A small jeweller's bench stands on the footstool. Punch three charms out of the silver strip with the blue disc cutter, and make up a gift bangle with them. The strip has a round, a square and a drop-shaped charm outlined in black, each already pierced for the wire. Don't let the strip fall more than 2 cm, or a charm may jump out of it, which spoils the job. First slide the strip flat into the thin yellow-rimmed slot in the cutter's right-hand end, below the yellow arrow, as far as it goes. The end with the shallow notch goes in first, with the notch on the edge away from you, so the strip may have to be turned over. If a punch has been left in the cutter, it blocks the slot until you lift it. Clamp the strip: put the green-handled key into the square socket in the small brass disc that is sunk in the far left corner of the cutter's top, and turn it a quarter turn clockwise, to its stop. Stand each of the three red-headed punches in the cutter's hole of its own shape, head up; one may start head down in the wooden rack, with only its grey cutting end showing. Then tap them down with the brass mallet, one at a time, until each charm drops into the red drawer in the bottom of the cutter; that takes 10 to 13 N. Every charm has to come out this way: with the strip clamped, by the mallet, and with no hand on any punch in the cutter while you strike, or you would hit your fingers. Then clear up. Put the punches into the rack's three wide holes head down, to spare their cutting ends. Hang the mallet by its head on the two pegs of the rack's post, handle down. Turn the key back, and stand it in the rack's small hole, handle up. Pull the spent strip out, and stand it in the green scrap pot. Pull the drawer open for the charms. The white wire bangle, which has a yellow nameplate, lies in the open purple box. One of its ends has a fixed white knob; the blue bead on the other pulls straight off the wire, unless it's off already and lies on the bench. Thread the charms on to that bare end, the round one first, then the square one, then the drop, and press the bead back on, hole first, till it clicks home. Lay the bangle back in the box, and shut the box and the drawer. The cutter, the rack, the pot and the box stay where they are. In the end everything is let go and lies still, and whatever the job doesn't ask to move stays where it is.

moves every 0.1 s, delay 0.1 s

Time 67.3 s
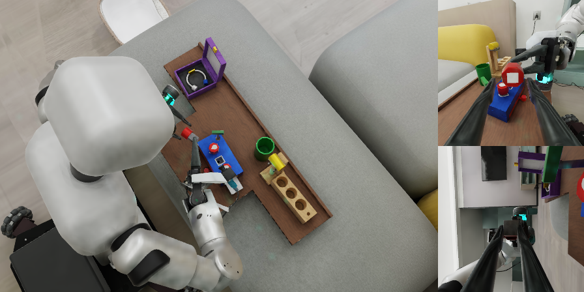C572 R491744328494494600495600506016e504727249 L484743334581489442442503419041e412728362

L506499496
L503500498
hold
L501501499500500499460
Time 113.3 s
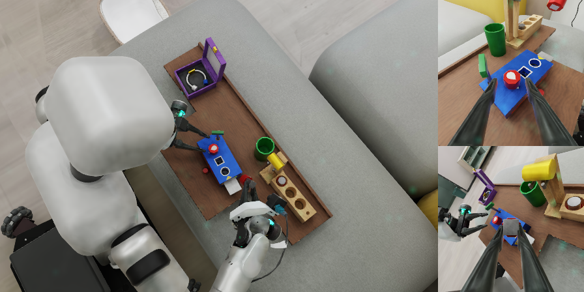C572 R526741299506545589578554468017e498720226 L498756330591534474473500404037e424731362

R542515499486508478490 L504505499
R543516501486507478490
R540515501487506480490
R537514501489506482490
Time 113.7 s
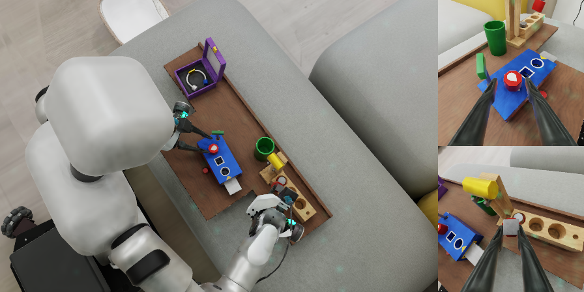C572 R544748298533557575585516451017e502721232 L499757329591534475473500404037e425732361

R522514501494504489490
R507515501498501496490
R502511500
R501505500
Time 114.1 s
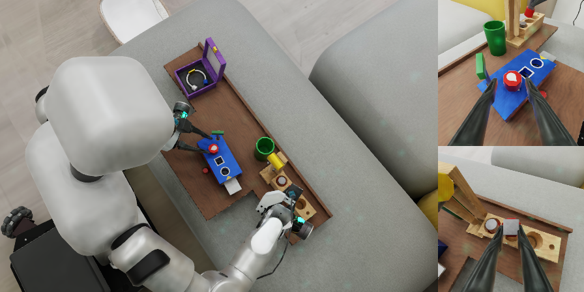C572 R552754298544557569584500446017e504724238 L499757329591534475473500404037e425732361

R501502500
R500502500
hold
hold
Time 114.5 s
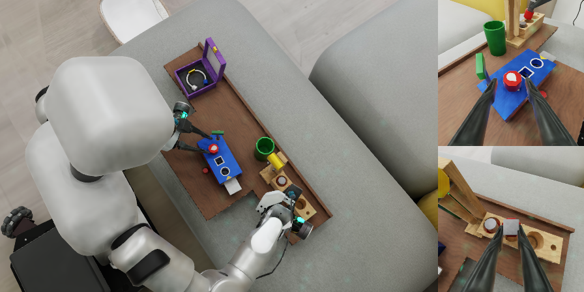C572 R552755298544557569584500446017e503724238 L499757329591534475473500404037e425732361

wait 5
R500501499
R500502499
R500502499499500501490
R498504498
R498504497
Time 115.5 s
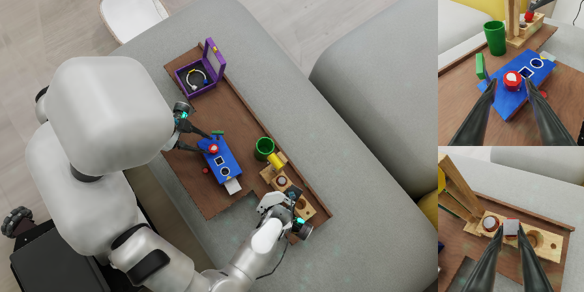C572 R552756298544558569584500446017e503724238 L499757329591534475473500404037e425732361

R498505496
R498505496
R499505498496500502490
R501504501493500504490
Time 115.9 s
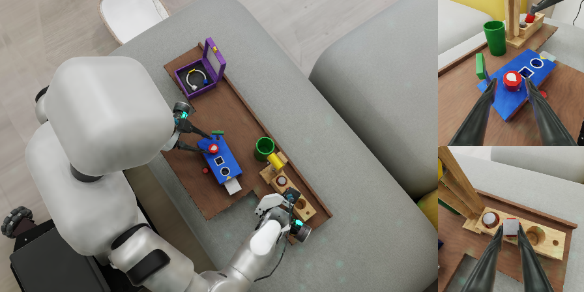C572 R551758297543559568584500446017e503724238 L499757329591534475473500404037e425732361

R502502502494500504490
R502501502496500503490
hold
hold
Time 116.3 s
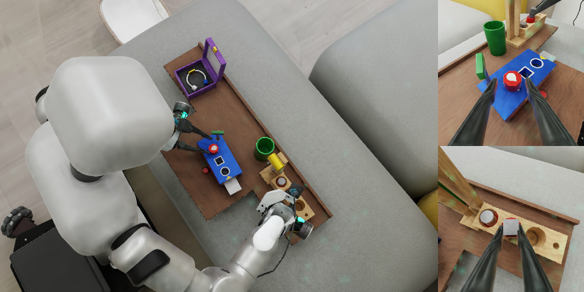C572 R551759297540567563585500447017e504724240 L499757329591534475473500404037e425732361

hold
hold
R501502501494503504490 L504506499
R501505502488506507490 L507512498499501500500
R501509502491504505490 L508512497
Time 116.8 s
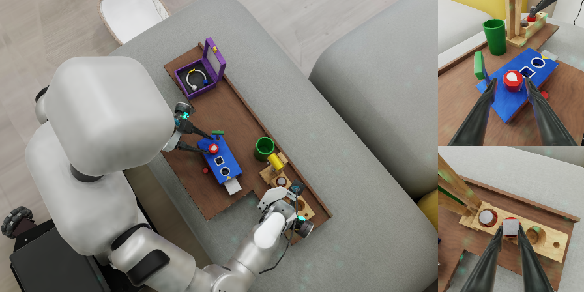C572 R552760297539572557583500444017e505724241 L500759329591534474473500404037e426732360

R501513502495501502490 L507510498
R500511501497500501490 L505507498
R500507501499500501490 L503505498
R500504500499500501514 L502502499
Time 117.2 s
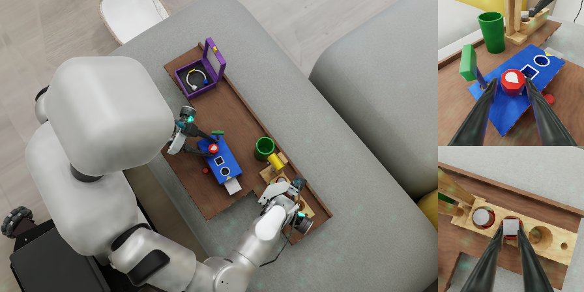C572 R552764298537577551581499442017e506724245 L503763328590534474472499404037e429734358

R500501500499500500511
R500500500500500500508
hold
hold
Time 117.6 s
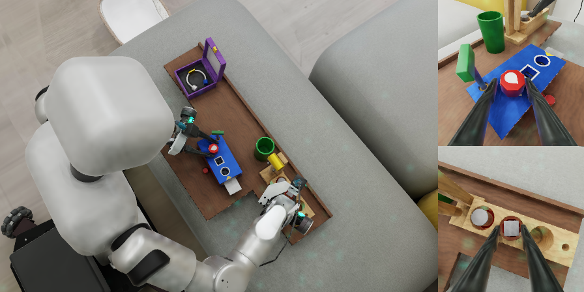C572 R552765298537578551581499442026e506724245 L503763328590534474472499404037e429734357

hold
R498491497 L500500500500500499463
R496481494 L500500500500500499463
R497480493 L499500500500500500476
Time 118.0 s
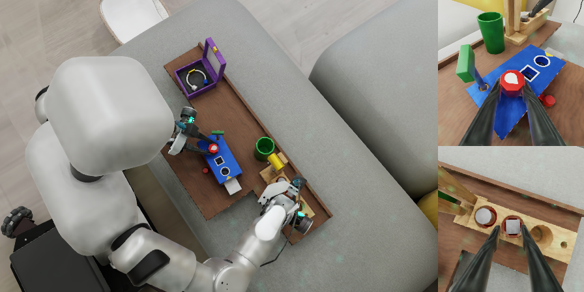C572 R551762298537578551582499442026e506724244 L503763328591533473472499404026e429734357

R497484494 L499500500500500500476
R499491497 L500500500500500500476
R500497499
hold
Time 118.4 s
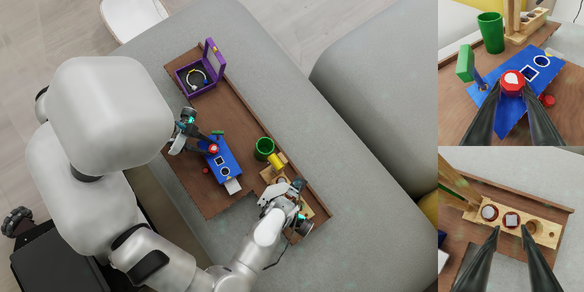C572 R550757296537578551581499442026e506722240 L503763328591533473472499404026e429734357

hold
hold
R492495501507501506514 L500495500
R484491503514502511514 L500490500
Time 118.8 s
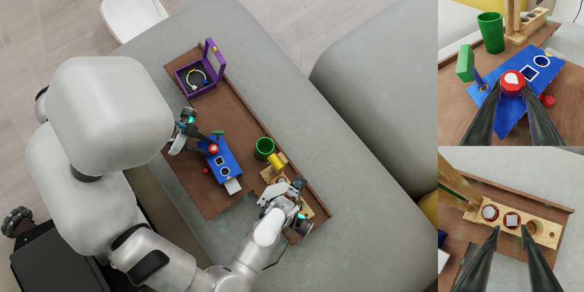C572 R549756296535577553581502442030e506722239 L503763328591533474472499404026e429734357

R479488504518503515507 L500484500
R475485504521504519500 L500481500
R474485504522504519500 L502477499492500498490
R474486504522504519500 L505473497484499497490
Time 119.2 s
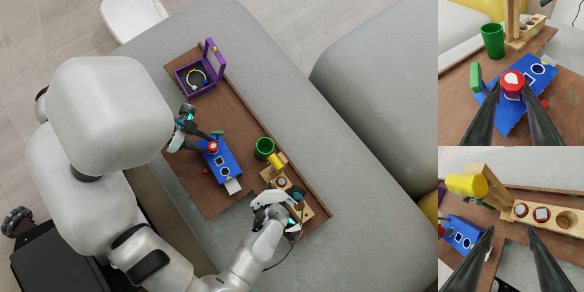C572 R540750298520565573573539444039e502723234 L503756328591532473472497404026e428733359

R474485504522504519500 L506478497477497496490
R474485504522503519500 L507484495471496496490
R474485504522503519500 L507487495470496497490
R474484505523504519500 L507486495471497496490
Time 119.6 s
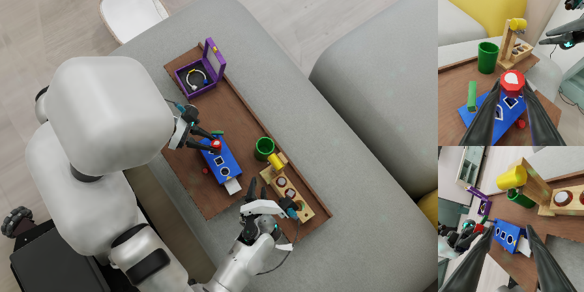C572 R529743300509541591554575461039e495726230 L506748326593516467475463410026e428734357

R473484505523504519500 L507486495471496495490
R474485504522503519500 L508486495470496496490
R476486505521503518500 L508487495470497496490
R478486507520504517500 L507486496471496496490
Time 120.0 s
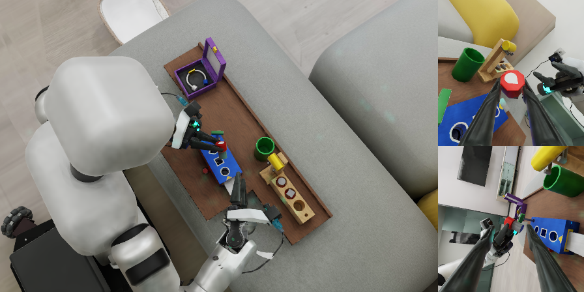C572 R518736303506510599528595488039e485731229 L509742324595496469475429434026e429738351

R488492510511502510500 L507486496471496496490
R497498512503500503500 L507486496470496496490e504508474
R501499508 L507488496472497496490e504507474
R500500502 L506489496473497496490
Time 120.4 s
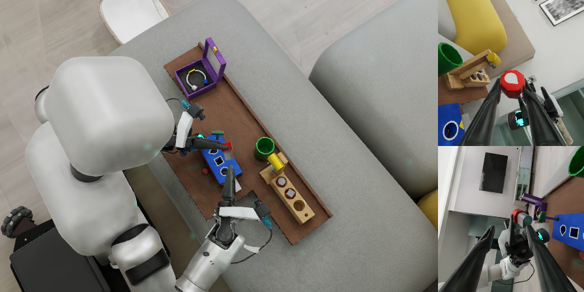C572 R513733306508497600516599502039e481735231 L512736322596478480473409470026e430741342

L505491498480497497490
L504493498486498498490
L502497500492499499490
hold
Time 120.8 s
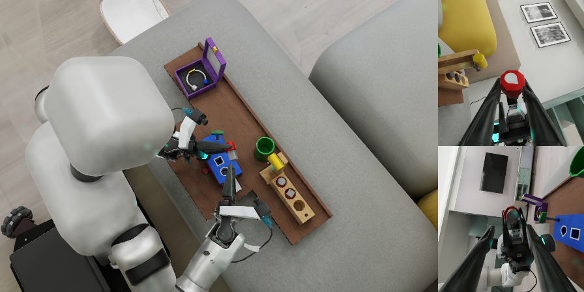C572 R513733307508497600516599502039e481735232 L514732321595470490470405494026e432742336

hold
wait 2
R500500507499500498500
R501500514498500497500
R502499515
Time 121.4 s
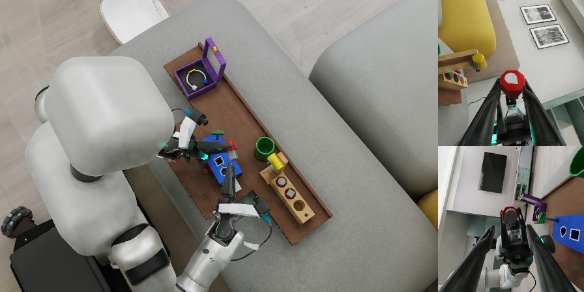C572 R513733309508498600517599500039e481735233 L514732321595470491470405495026e432742335

R501499513
R501499510
R502499507
R501500503
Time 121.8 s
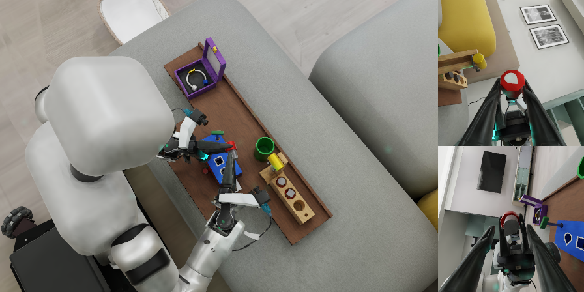C572 R514733314508499600518598500039e483737237 L514732321595470491470405495026e432742335

hold
R501500500500501500460
R501500500500501500460
R500500500500500500475
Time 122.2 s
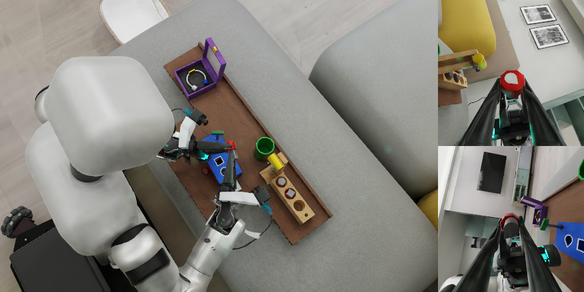C572 R514733314509499600518598500021e483737238 L514732321595470491469405495026e432742335

R500500500500500500484
R500500500500500500484
R500500500500500500484
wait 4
L500500500500500501514
L500500500500500501513
L500500500500500500510
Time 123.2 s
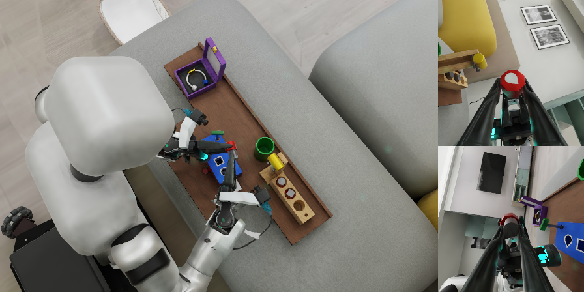C572 R514733314509499600518598500017e483737238 L514732321595471491470405495032e432742335

hold
hold
hold
L491502501
L482505502
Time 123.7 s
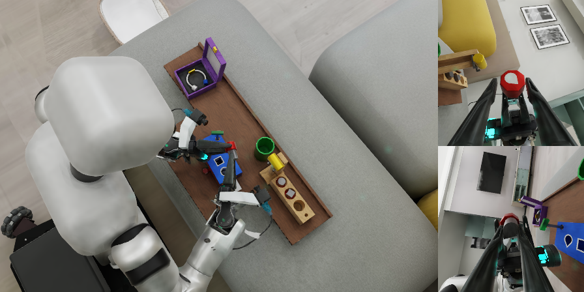C572 R514733314509499600518598500017e483737237 L513732321595470491470405495037e431742336

R500500497 L480507502509504502500
R500500494 L481505502518509503500
R506502488492501496490 L489502502522512504500
R511503484485501492490 L497500501525513505500
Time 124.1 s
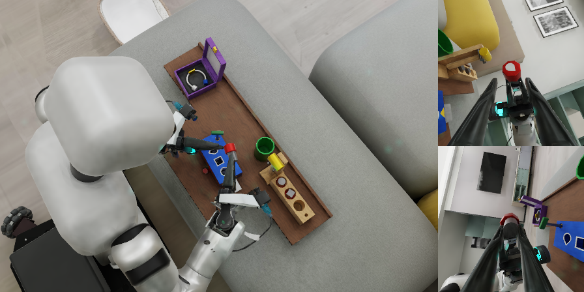C572 R514733312509501600519598497017e484736236 L506734322595476478472406481037e425741342

R515504480479501489490 L500497501526513504500
R518505477475502488490 L500497502526513504500
R521505478475502487490 L500498502526513504500
R523506479475502487490 L500498502526513504500
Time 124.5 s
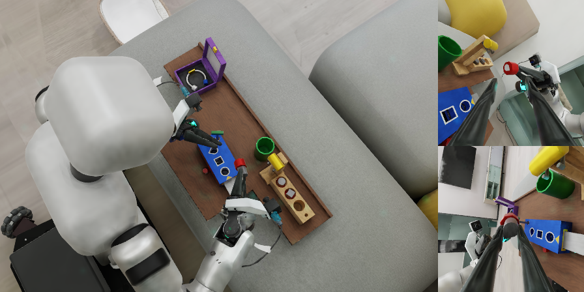C572 R521736304514532594533588466017e490729229 L505734323589497454472417452037e427736354

R527508481475502487490 L500498502526514505500
R529510483475502487490 L500497503526514505500
R534512486474502487490 L500497503526513504500
R537514488474502487490 L500497503525513504500
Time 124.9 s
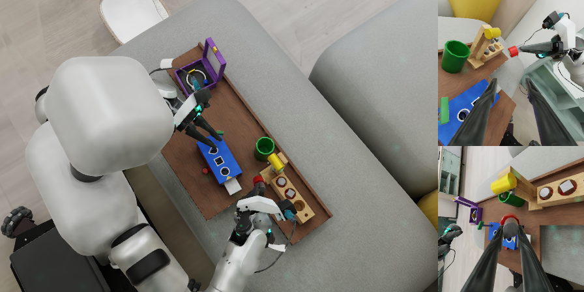C572 R532740296525561575546561435017e498721227 L505734324577525441466438429037e432729363

R541514490475503487490 L500497503525513504500
R543515491475503487490 L500498504526513504500
R540514493477502488490 L500499504526513504500
R537514494479502490490 L500499505526513504500
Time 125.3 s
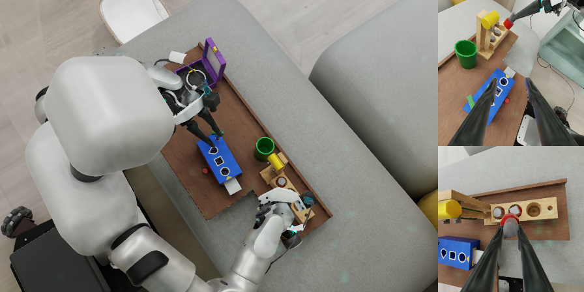C572 R549748291541579545551521417017e507717234 L505733325562553442454465419037e439721368

R522514497488501494490 L500500504525514505500
R509514500496500497490 L501501504524515506500
R503511500 L501502504524515506500
R500505500 L501503505524515506500
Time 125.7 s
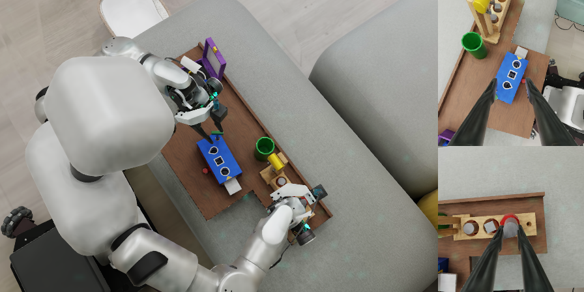C572 R557754290547582532552504414017e510717241 L505734327545577455438491422037e448713368

R500503499 L500504505524516507500
R501502499 L500505505524516507500
L501507505523516507500
L501508505522516508500
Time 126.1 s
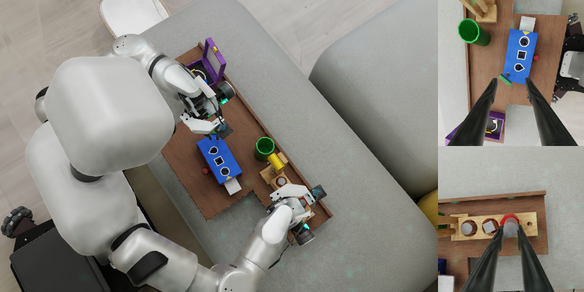C572 R557755290547582532552504414017e509718241 L504736329527594478421508439037e456706365

L500509505522516509500
L500510505523516509500e518479485
L501510506523517509500e518478483
Re498505501 L501508508523517509500
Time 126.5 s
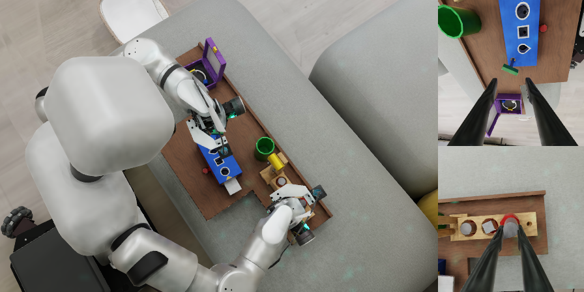C572 R557755290547582532551504414017e509718241 L504741331511599506407512465037e464700359

Re498505501 L500509506522516510500
L501510505522516510500
L501510505521515509500
L501510506520514508500
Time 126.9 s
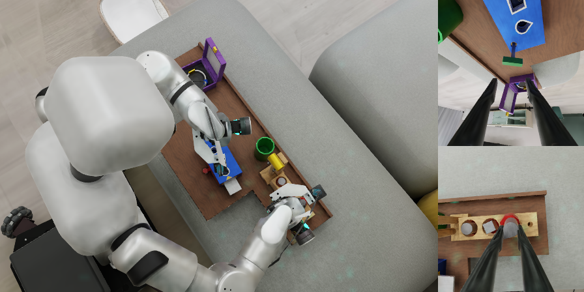C572 R557755290547582532552504414017e509719242 L504746334502593536400505492037e469697350

L501511505512509504500
L501511504505503501500
L499507503e502497496
L499502501e501494497
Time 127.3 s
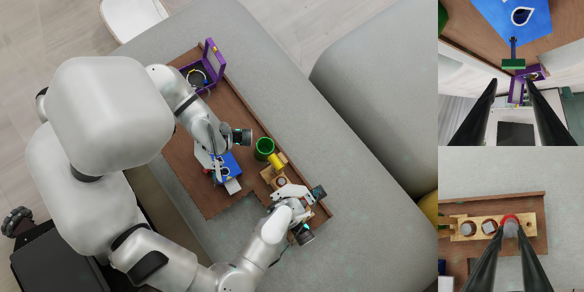C572 R558755290548582532551504414017e509719242 L504750336501587549400500502037e472697345

L501498501
hold
hold
R499501500
R499502499
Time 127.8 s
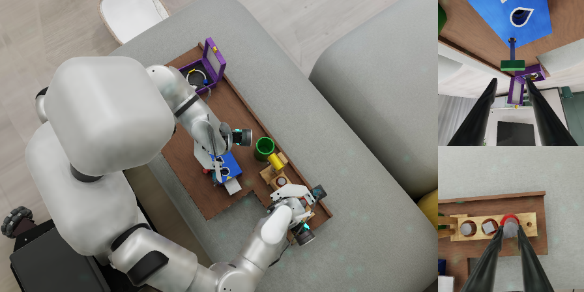C572 R558755290548582532551504414017e509719242 L504750336501587550400500502037e472696344

R499502499500499500490
R499502499499498499490
R499504498
R497505498
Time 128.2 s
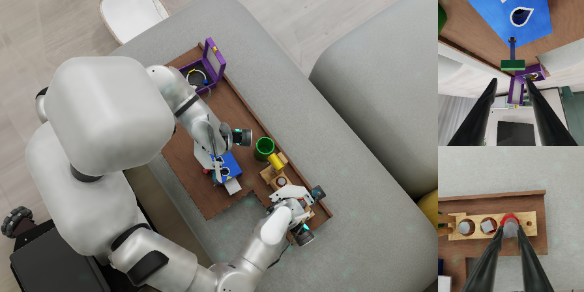C572 R557756289548582532553503415017e508719241 L504750336501587550400500502037e472696344

R496505497
R496505497
R499505499498500504490
R501504501495500507490
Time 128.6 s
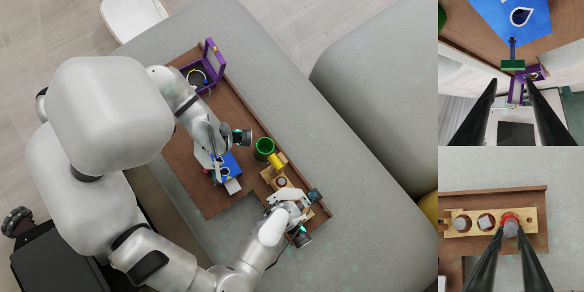C572 R556758288547583532553503415017e508720241 L504750336501587550400500502037e472696344

R502502502495500505490
R502501502497500503490
hold
hold
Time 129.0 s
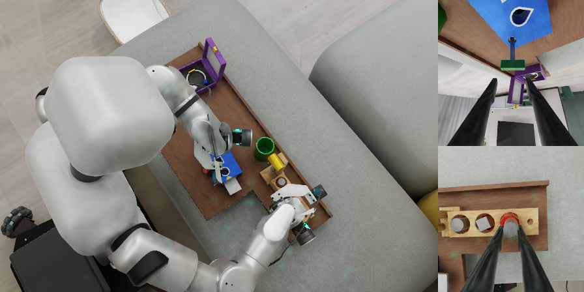C572 R557759289541587527552502415017e510719244 L504750336501587550400500502037e472696344

hold
hold
R501503501496501504490 L500497499
R502506502493502507490 L499494498
R502509502495501505490 L500499500
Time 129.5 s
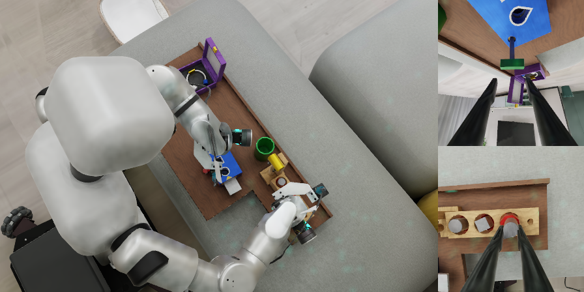C572 R557760289537590523551500414017e510719246 L504749336501587550400499503037e472695344

R501512502497500504490 L501505502e502493495
R501511501498500503490 L500505501e502490494
R501508501
R500504500499500500514
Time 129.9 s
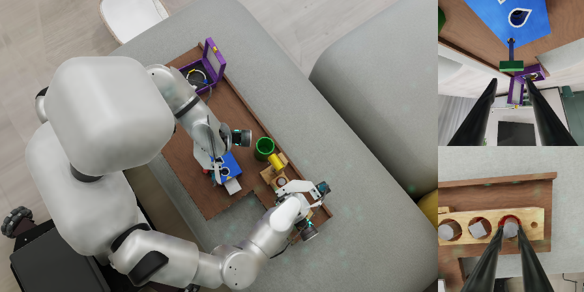C572 R558765289533593519551499414017e511719251 L504750336501587550400499503037e473693342

R499501500499500500511
R500500500500500501508
hold
hold
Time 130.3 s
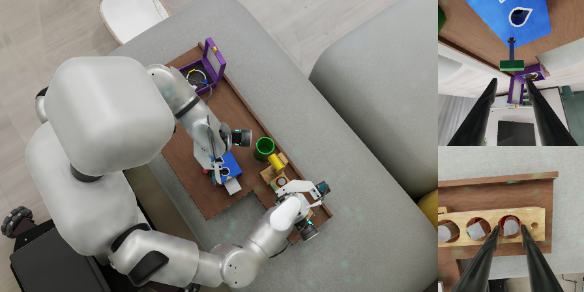C572 R558765289532593518551499414026e511720251 L504750336501587550400500503037e473693342

hold
R498490499
R496479498
R498479497
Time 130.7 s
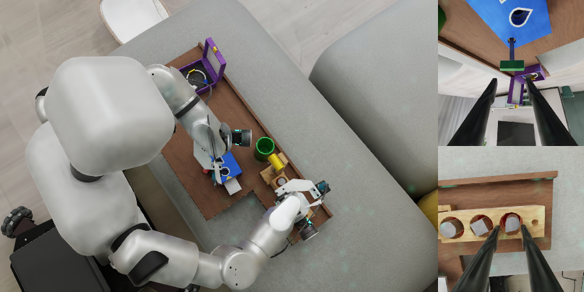C572 R557763289532593518551499414026e511719250 L504750336501587550400500503037e473693342

R498483498 Le501492495
R499490499 Le501492495
R501497500 L501498501
hold
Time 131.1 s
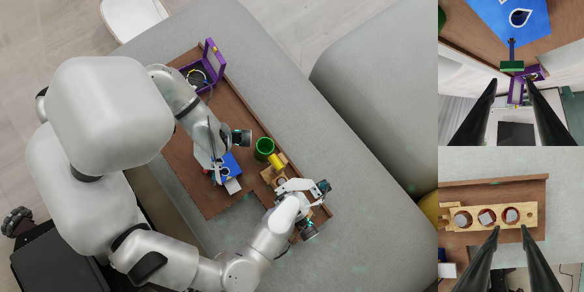C572 R556757289532593518551499414026e512717247 L504750336501587550400500503037e473692341

hold
hold
hold
hold
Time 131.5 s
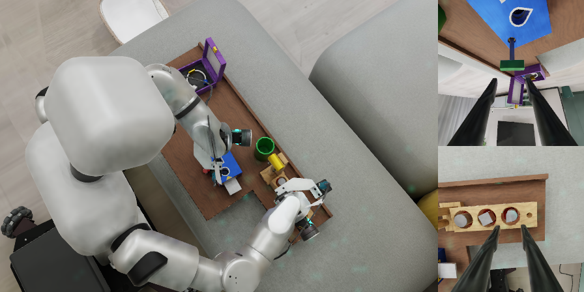C572 R556757289532593518551499414026e512717247 L504750336501587550400500503037e473691341

hold
hold
L500506501
L500512503502500500500
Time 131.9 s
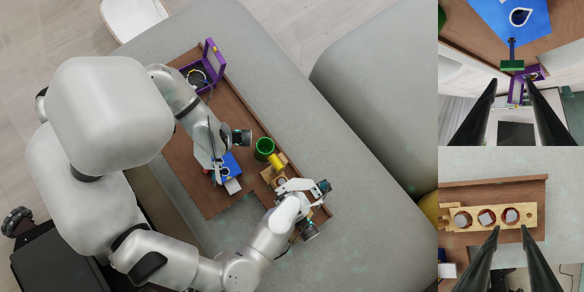C572 R556757289532593518551499414026e512717247 L504750336501587550400500503037e473692341

L500513503
L500511502
L499508501
L499506501
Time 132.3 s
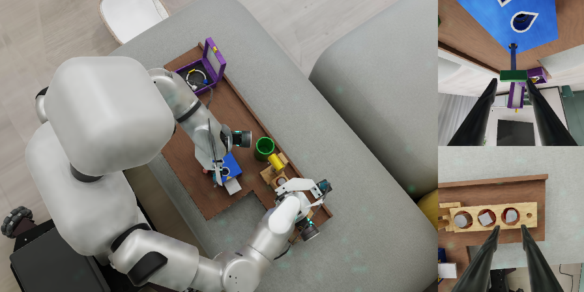C572 R556757289532593518551499414026e512717247 L504755337501586551400500502037e473695340

L500504501
L500502500
L499500500500500500463
L499500500500500500463
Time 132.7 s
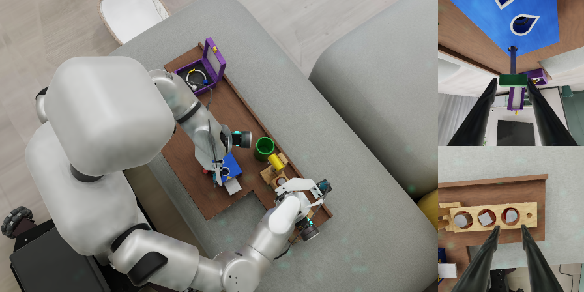C572 R556757289532593518551499414026e512717247 L504756337501586551400500502034e473696340

L499500500500500501470
L500501500500500501470
L500501500500500500470
hold
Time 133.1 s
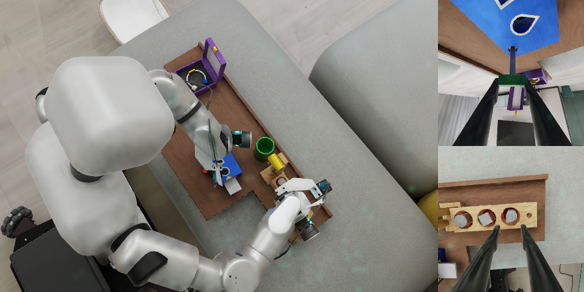C572 R556757289532593518551499414026e512717247 L504756337501586551400500502031e473696340

hold
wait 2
R492499504505494496495 L499500500496492500507
R485498507511489493495 L499500500493484500500
R477500508514484492500 L499501500491478499500
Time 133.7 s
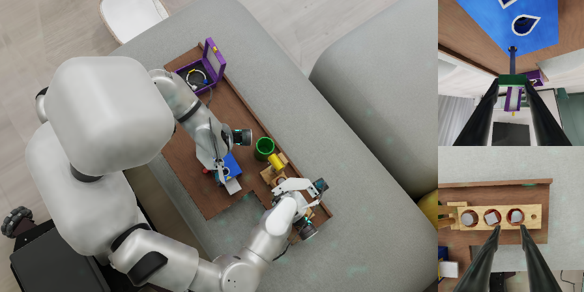C572 R554756290535590526556502417024e510717244 L504756338497587549400500494032e473696340

R474500510517481490500 L499501499489474497500
R472501510517481490500 L499501500489472496500
R472500510517481490500 L500501500489472495500
R472500511517480489500 L500500500490473494500
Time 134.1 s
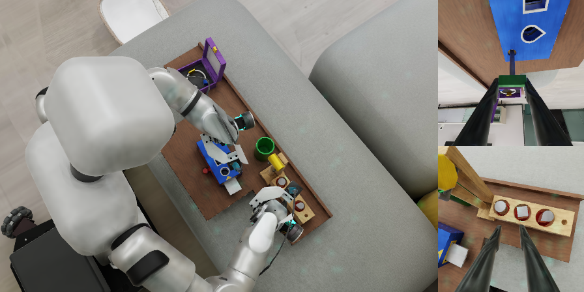C572 R545755295537575554576510435022e505720235 L504756337487593534408501461032e472697342

R472500510517481489500 L500500500491473494500
R471500510517481490500 L500500499492473493500
R470500511517480490500 L500500499493473492500
R473500510516481491500 L500500500494473492500
